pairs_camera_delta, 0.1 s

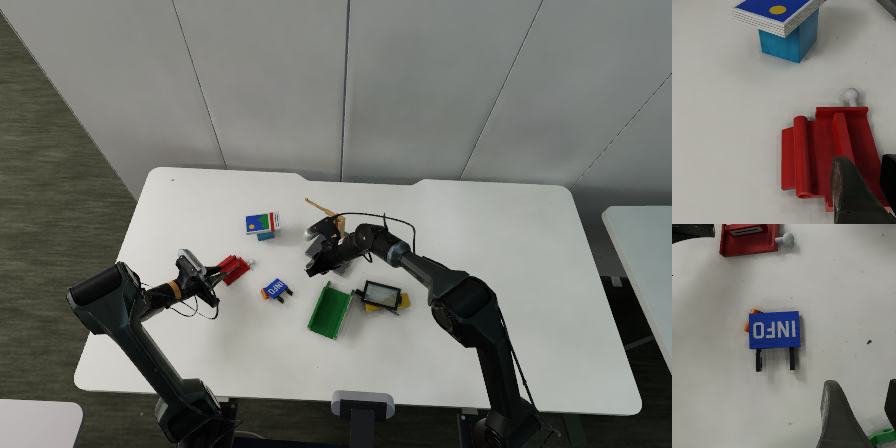R -55 103 1029, -61 34 72, 60 -40 69, 27. L -318 133 1077, 58 -24 78, 70 64 -32, 19. Camera 1042, 3 -53 -85

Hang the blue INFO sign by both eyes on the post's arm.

R: position x=-25 y=+20 z=-10 rotation rx=+2.0 ry=+0.0 rz=-1.5 grip=-1 | L: position x=+0 y=-1 z=-1 rotation rx=-0.2 ry=+0.0 rz=+0.0 grip=+1
